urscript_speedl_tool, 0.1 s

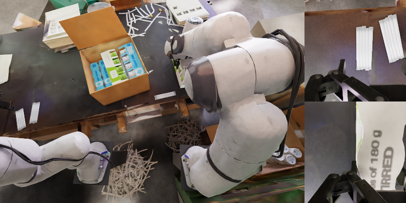R 177 755 538, 2 100 0, -98 2 -18, 60. L -832 644 199, 0 100 0, -99 0 -17, 88. Camera 825, -4 94 35, 100 4 0

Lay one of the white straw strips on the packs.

speedl(in_tool([0.001, -0.003, -0.141, 0.00, 0.00, 0.00]), a=5) # right
rq_move(196) # right
speedl(in_tool([0.000, 0.000, 0.000, 0.00, 0.00, 0.00]), a=5) # left
rq_move(1) # left
